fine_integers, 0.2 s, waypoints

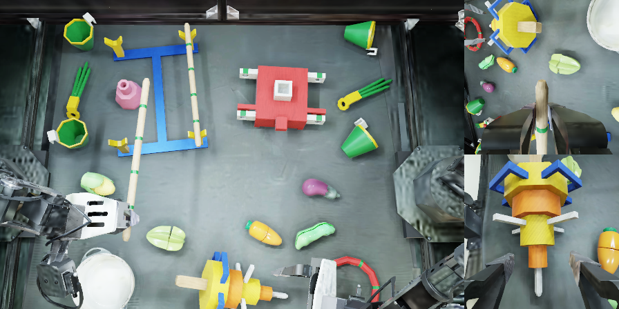R -198 -103 75, 12 71 -69, 98 -18 -1, 61. L -76 147 206, -3 -48 -88, 5 88 -48, 9. Camera -151 -21 908, 26 0 -97, 0 -100 0
-19807,-10321,7494,-19184,-16007,-8089,6064,-7617,14676,20573,-838,-30292,7691,894

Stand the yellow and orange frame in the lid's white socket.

-20304,-9450,7497,-18986,-16092,-8079,6084,-7618,14672,20580,-835,-30292,7691,0
